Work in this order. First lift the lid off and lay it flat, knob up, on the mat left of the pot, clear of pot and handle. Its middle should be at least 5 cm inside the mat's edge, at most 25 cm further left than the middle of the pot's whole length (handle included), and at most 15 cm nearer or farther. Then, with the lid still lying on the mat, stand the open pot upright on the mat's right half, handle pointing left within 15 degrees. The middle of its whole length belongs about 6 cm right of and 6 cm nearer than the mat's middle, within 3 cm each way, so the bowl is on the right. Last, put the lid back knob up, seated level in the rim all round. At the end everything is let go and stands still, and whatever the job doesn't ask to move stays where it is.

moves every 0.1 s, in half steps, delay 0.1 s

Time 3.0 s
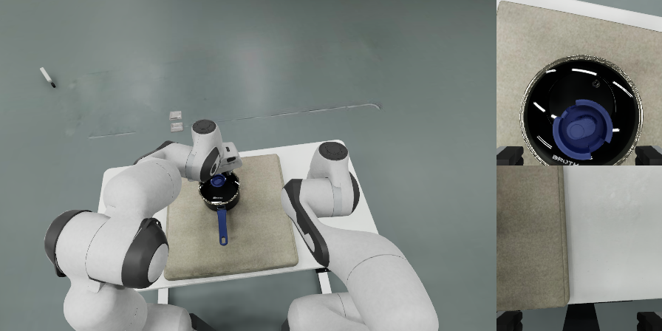C557 R545724353500600499600500505078e552637238 L463743390501600500595499532078e431635289

L507512507
L505510505
L502506502
hold
hold
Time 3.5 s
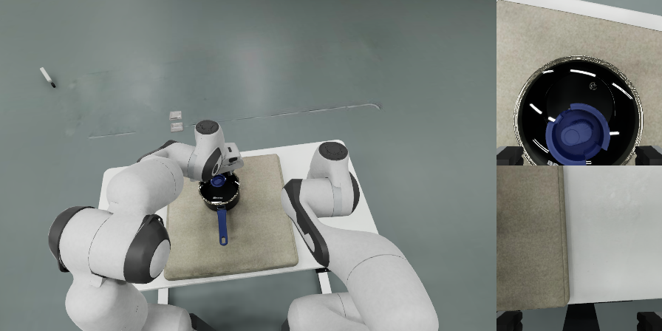C557 R545724353500600499600500505078e552637238 L464745391500600500595500533078e432636291

L498496500
L498496498
L498496498
L496498498
L496498498
L496498498
L496498498
L496498498
L496514498
L496526498
L496536498
L496544500
L496544500
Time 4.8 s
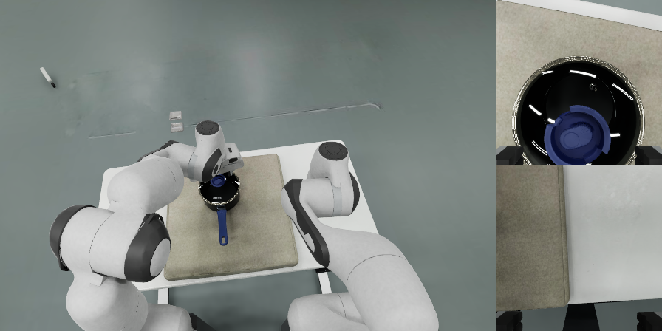C557 R545724353500600499600500505078e552637238 L464746391500600500595500532078e432636292

L496540500
L496536500
L496532500
L496532500
L496528498
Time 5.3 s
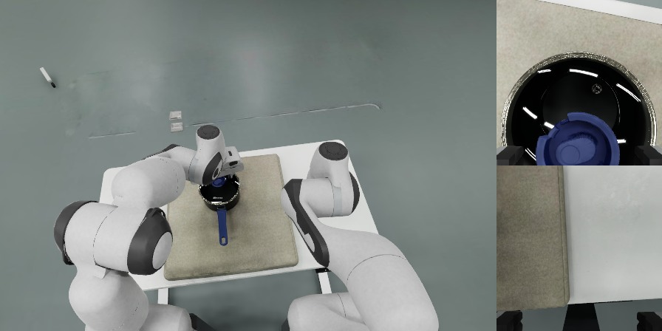C557 R545724353500600499600500505078e552637238 L463752391500600500595500532078e432638295

L498522498
L498516498
L498512498
L498512498
L498512498
L498510498
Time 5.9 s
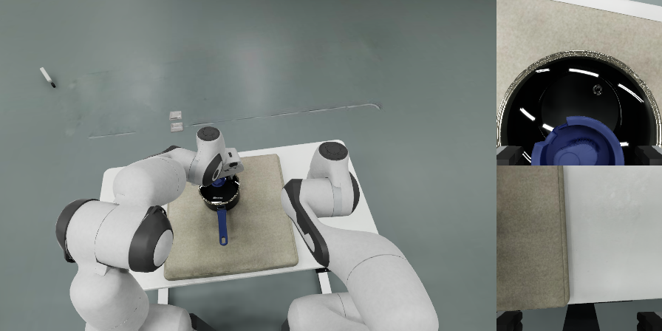C557 R545724353500600499600500505078e552637238 L463753391500600500595500532078e432638297

L498508498
L498504498
hold
hold
hold
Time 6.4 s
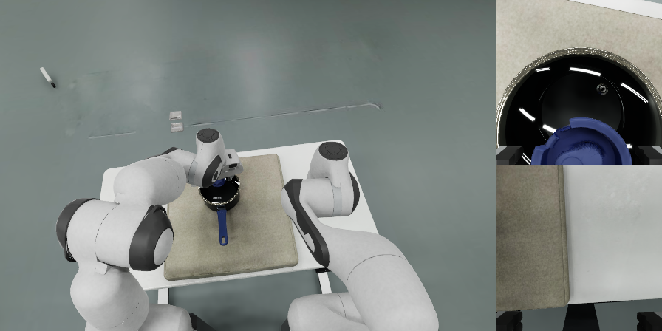C557 R545724353500600499600500505078e552637238 L463755391500600500594500533078e432638297

hold
L502498500500500500495
L502498500500500500495
L502498500500500500491
L500498500500500500491
L500498500500500500495
L500498500500500500491
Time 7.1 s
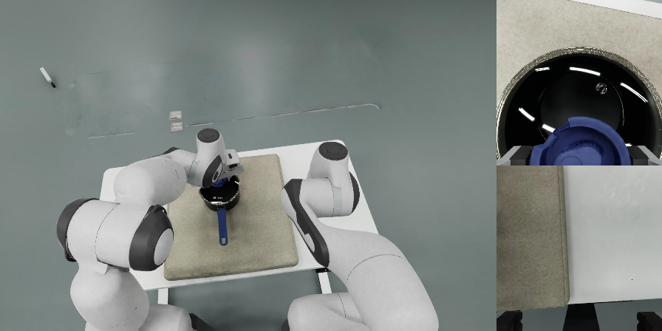C557 R545724353500600499600500505078e552637238 L463755391500600500595500533060e432638297

L500498500500500500491
L500498500500500500491
L500498500500500500495
L500498500500500500495
L500498500500500500495
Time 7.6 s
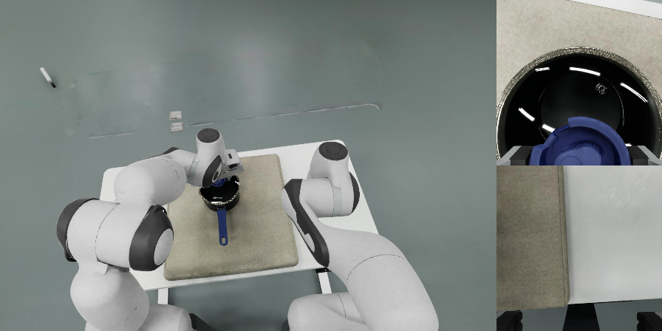C557 R545724353500600499600500505078e552637238 L463755391500600500595500533060e432638297

L500498500500500500506
hold
hold
L495462493
L489424489
L472418464
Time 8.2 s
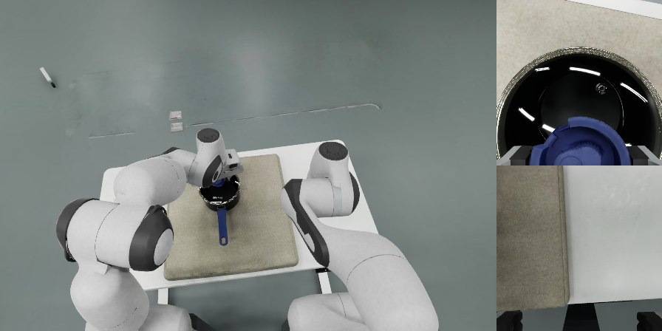C557 R545724353500600499600500505078e552637238 L463754391500600500595500533060e432638296

L457422442
L445440421
L437466405
L434482399
L432492399
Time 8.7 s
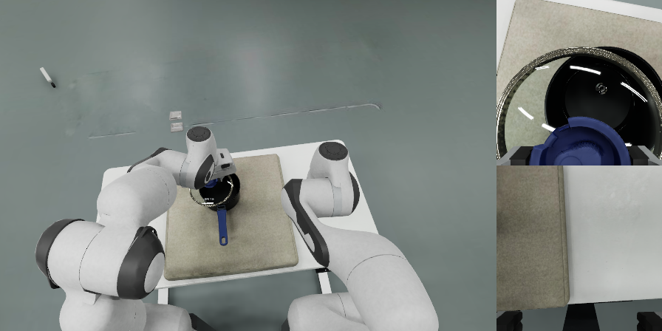C557 R545724353500600499600500505078e552637238 L456744382498600500594502533060e430634283

L449492423
L451492427
L451492427
L443494420503502494500
L454494436503502494500
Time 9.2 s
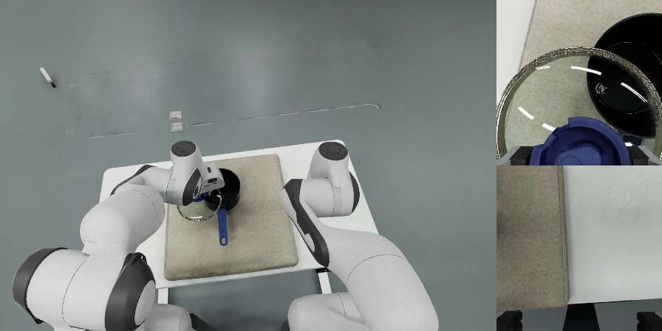C557 R545724353500600499600500505078e552637238 L446745369498600498594503533060e429631270

L450492431503502494500
L448492429505500495500
L443494420504500497500
L454492434504500497500
L456512436504502497500
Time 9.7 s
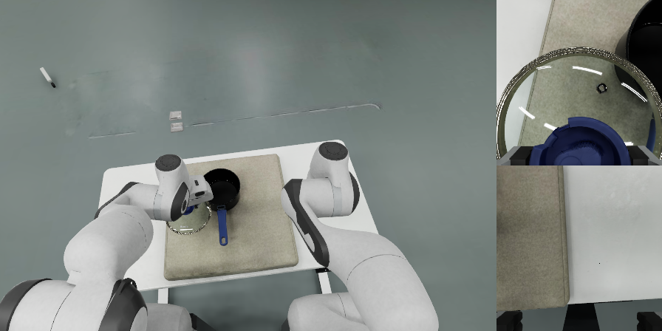C557 R545724353500600499600500505078e552637238 L437745357498600498594503533060e427631259

L457530440504502497500
L455546440504502497500
L465566455
L475578473
L486582486
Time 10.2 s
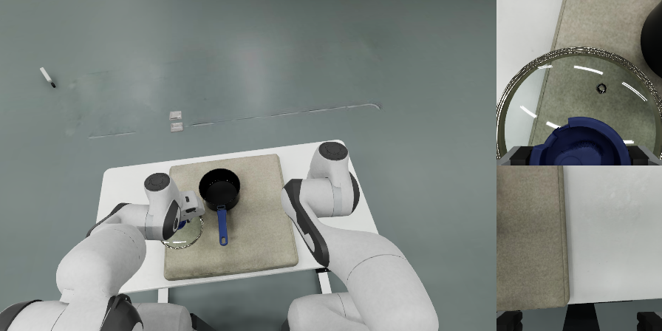C557 R545724353500600499600500505078e552637238 L430754346499600500594501533060e427632254

L490572499
L491568505
L493562509
L493554509
L491546507
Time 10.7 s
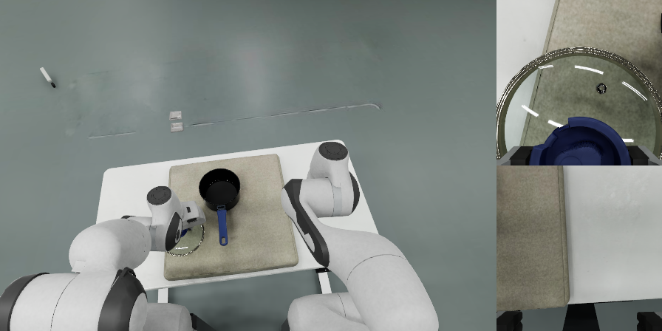C557 R545724353500600499600500505078e552637238 L430765345499600501594500533060e427631263

L491538507
L491532509
L491528509
L491526509
L493526509
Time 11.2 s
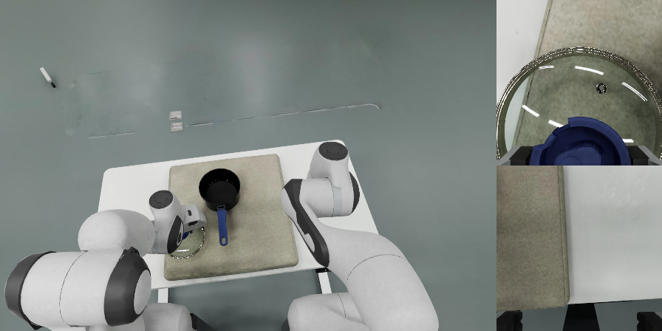C557 R545724353500600499600500505078e552637238 L430771345500600500594500533060e427631272

L493524509
L493518509
L493512511
L493508511
L493506511
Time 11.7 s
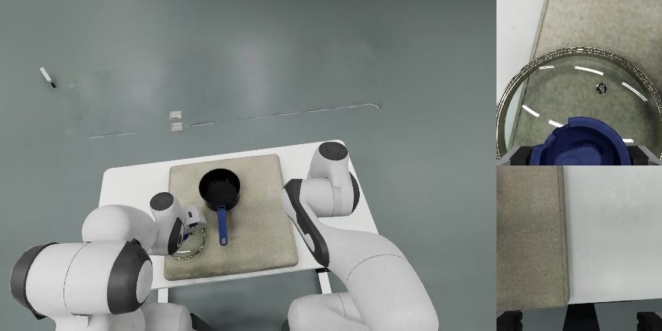C557 R545724353500600499600500505078e552637238 L430773344500600500594500533060e427632276

L492506513
L495506511
L497504510
L499504506
hold
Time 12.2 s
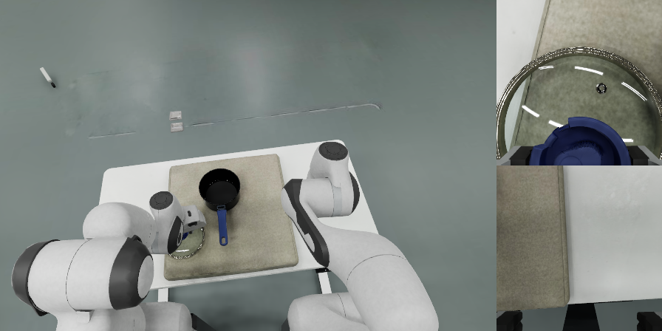C557 R545724353500600499600500505078e552637238 L429774346500600500594500533060e427632277

hold
hold
hold
hold
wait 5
L500498498500500500518
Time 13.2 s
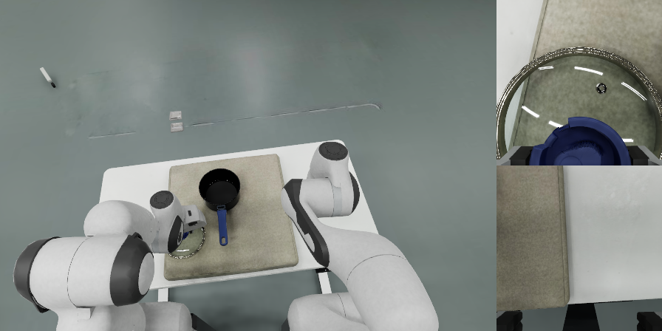C557 R545724353500600499600500505078e552637238 L429774346500600500595500532060e427632278

L500498498500500500518
L500498498500500500513
L500498498
L500498496
L500498496
L500498496
L500498496
L502456496500502500500
L504416497500504500500
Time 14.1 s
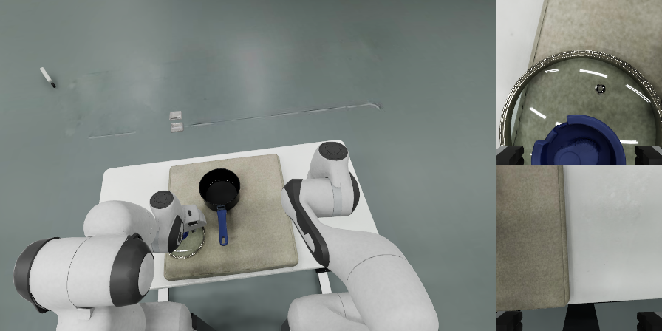C557 R545724353500600499600500505078e552637238 L429774346500600500595500532078e427632276

L533396508500510498500
L566390520502514498500
L594422526502514496500
L605460527500514496500
L601492527497510496500
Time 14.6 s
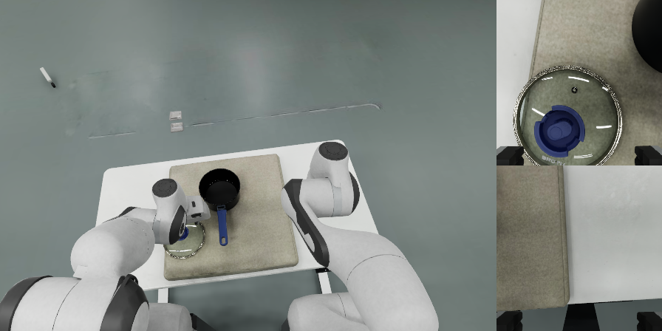C557 R545724353500600499600500505078e552637238 L438757350498600503598501522078e428631261

L599510531494508497500
L598518535492506497500
L596522536490506497500
L575524530491502495500
L567524529490502497500
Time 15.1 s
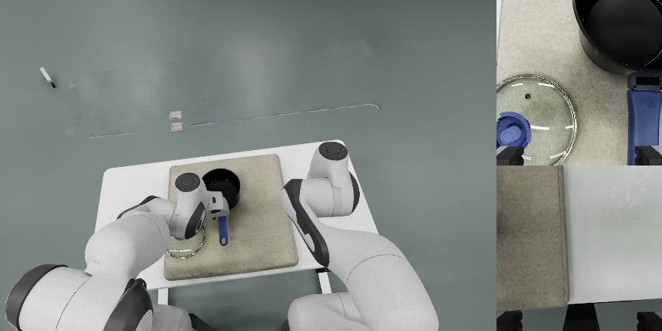C557 R545724353500600499600500505078e552637238 L452756353498600504599501515078e430631263

L558522523492500497500
L556520521492500497500
L552518519492500497500
L546518518492500497500
L540518515492498499500
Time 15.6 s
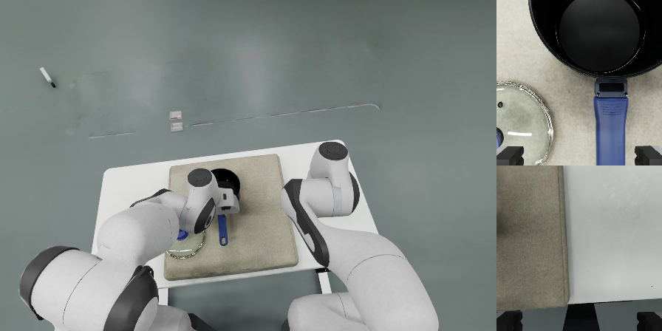C557 R545724353500600499600500505078e552637238 L460756357499600503599500511078e431631270

L536518515494498499500
L535518512494498499500
L535518512494498499500
L531518512494498499500
L527518509494498499500
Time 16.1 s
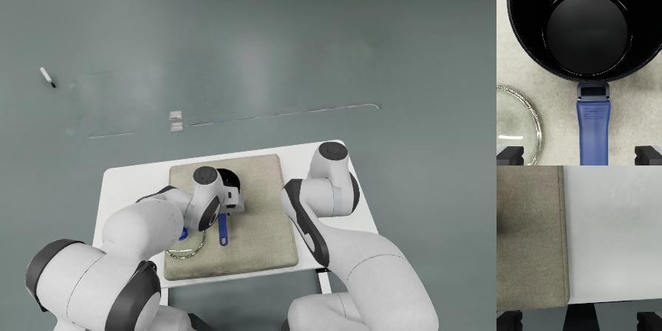C557 R545724353500600499600500505078e552637238 L464756358500600503600500510078e432632272

L521518509494496499500
L517516506494496501500
L515516506494496501500
L515516506494496501500
L515516506
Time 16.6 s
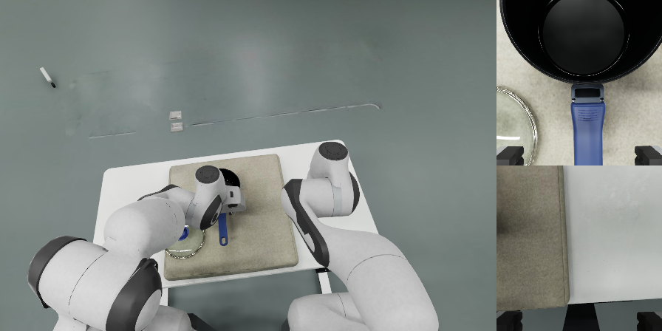C557 R545724353500600499600500505078e552637238 L465757359500600502600500510078e432632273

L511512505
L506508503
hold
L498496500
L496494498
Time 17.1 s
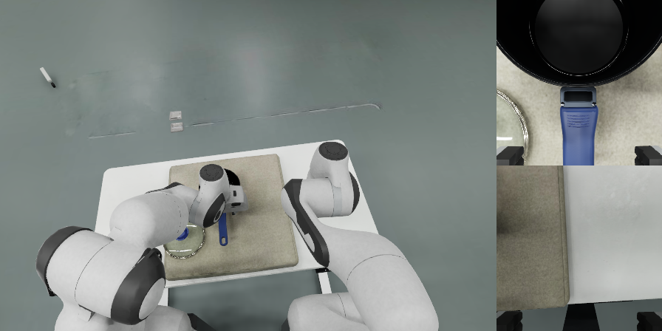C557 R545724353500600499600500505078e552637238 L467759359500600499599500511078e433632278

L496494498
L496494498
L496494498
L496494498
L496494498
L496494498
L496494498
L496496498
L497498496
L497502496
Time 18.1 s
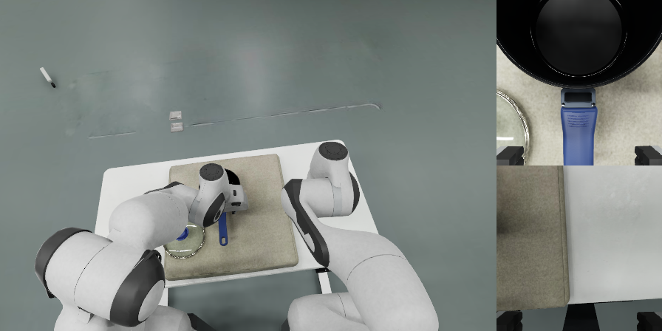C557 R545724353500600499600500505078e552637238 L467758360500600500599500511078e433632277

L497504496
L497504496
L496502498
hold
hold
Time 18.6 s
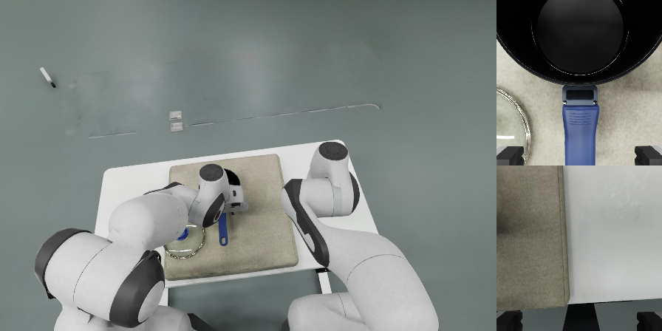C557 R545724353500600499600500505078e552637238 L467759359499600499599501511078e433632277

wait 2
L500518502
L500532502
L500542502
L501548504
L505548507
L507546509
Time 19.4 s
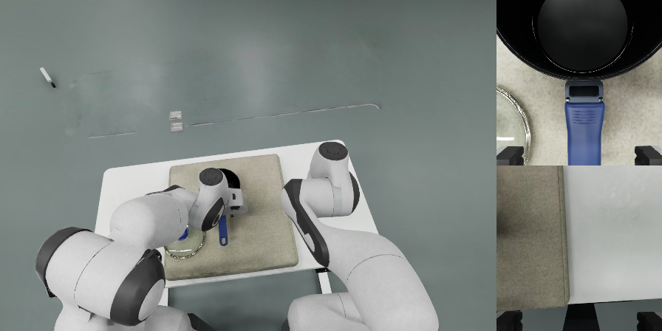C557 R545724353500600499600500505078e552637238 L466761358499600501599501511078e433633278

L507542511
L505540511
L504538513
L504536513
L505532511
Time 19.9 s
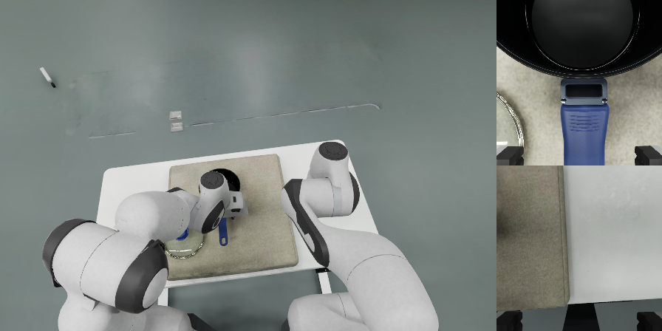C557 R545724353500600499600500505078e552637238 L466766358499600500599501511078e433633282

L505526511
L505522511
L504518513
L504516513
L505516511
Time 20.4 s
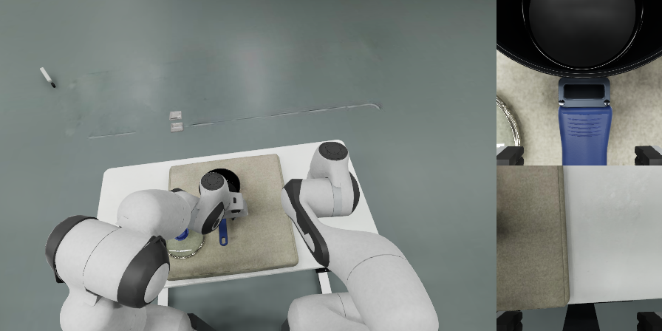C557 R545724353500600499600500505078e552637238 L466768358499600500599501511078e434634284

L505512511
L505506511
L505502509
L503498506
hold
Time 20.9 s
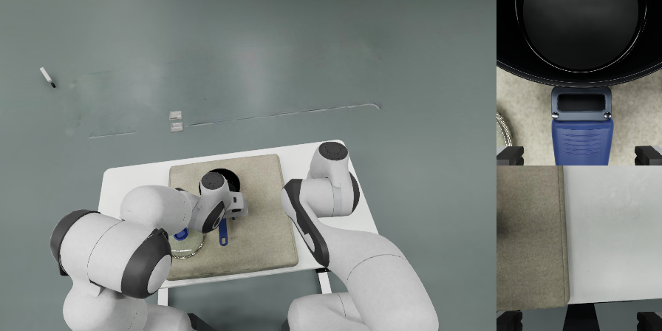C557 R545724353500600499600500505078e552637238 L467770359500600500599500511078e434635287

L500496498
L499496496
L499496496
L499496496
L499496496
L499496496
L499498496
L499498496
L499496496500500500460
L499496496500500500460
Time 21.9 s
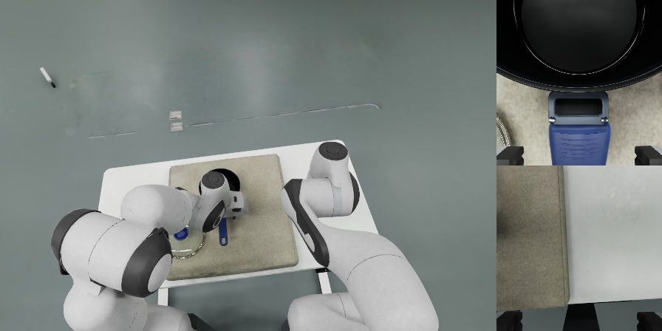C557 R545724353500600499600500505078e552637238 L467770360500600500599500511070e434635288

L499496496500500500460
L499496496500500500460
L499496496500500500466
L499496496500500500466
L499496496500500500466
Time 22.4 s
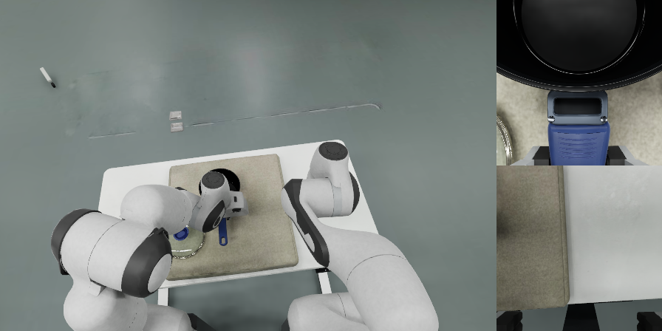C557 R545724353500600499600500505078e552637238 L467770360500600499599500511034e434635288

L498498498
hold
hold
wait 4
R510500497 L502482500502510498490
R521500495 L502466500502520498490
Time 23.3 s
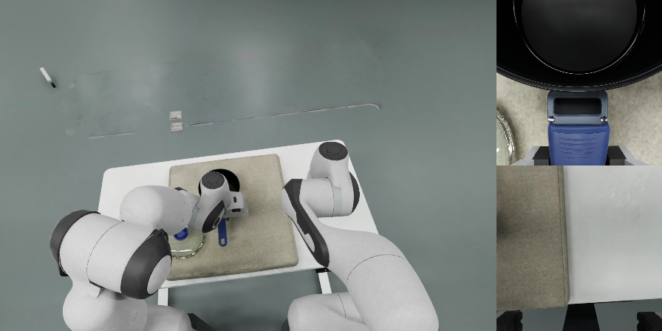C557 R545724353500600499600500505078e552637238 L466770359499600499599501511034e434635286

R537500493 L502460502502534498490
R552500488 L504458502502546498490
R569500482 L505462505502552498490
R577500477 L507468505500554498490
R576500475 L511472505500554498490
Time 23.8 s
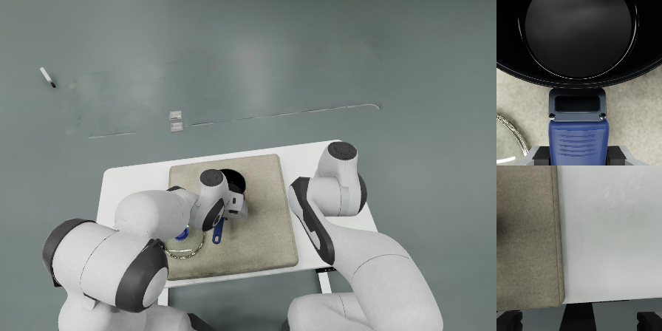C557 R551724352499600499600501505078e552638238 L466764359499600499599501487034e433633282

R570498473 L517474506500554498490
R558498473 L523476509500556498490
R550496474 L527476511500556498490
R533498478 L532480514500556498490
R521498480 L538482517500556498490
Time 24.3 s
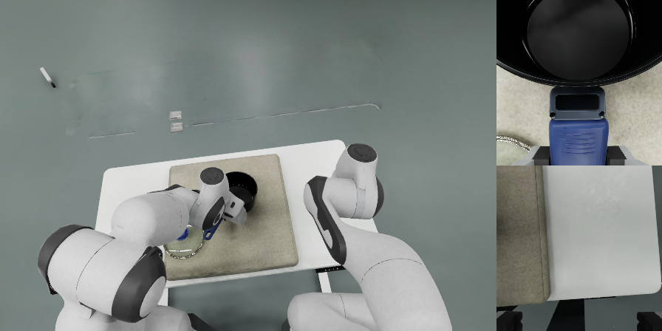C557 R562725351499600499600502504078e552638237 L467761358499600499588501453034e433633278

R512498483 L540488519500556496490
R510498485 L540492519500556496490
R510498485 L538498521500556498490
R510498485 L538504521498556498490
R510498485 L535512523498556498490
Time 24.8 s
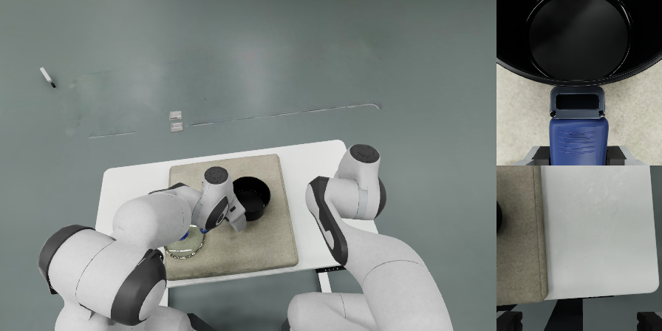C557 R563725350499600498600501505078e551638236 L470760358499600500567501426034e433633278

R507498489 L535518523498556498490
R505498495 L531526524498556498490
L529532524498558498490
L528538522498560498490
L524542519498560500490
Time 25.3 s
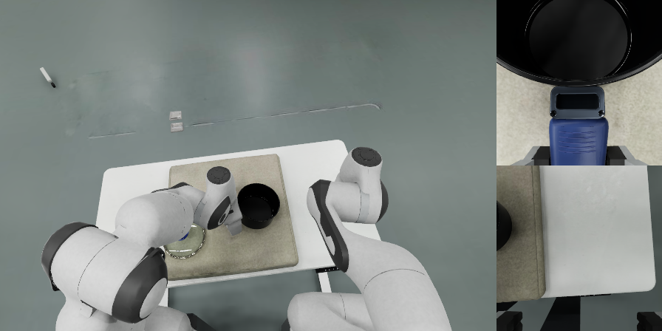C557 R564724348500600499600500505078e551640234 L472761359500600501535501406034e434633280

L522544517498546500490
L522544517498534500490
L520544517498524500490
L520542519498520500490
L518542518498518500490
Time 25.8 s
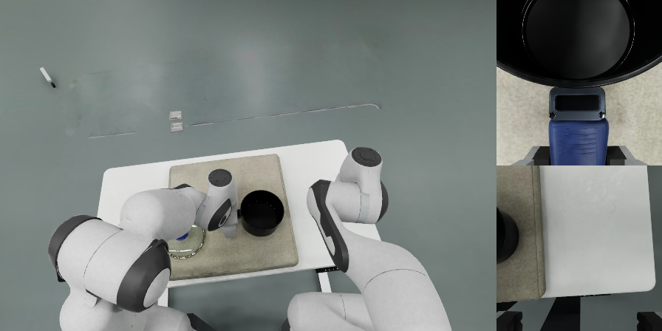C557 R564724348500600499600500505078e551640233 L473765359500600501517501401034e435634283

L518536518498514500490
L516530518498510500490
L516526518498508500490
L516522518498508500490
L516522518498508500490
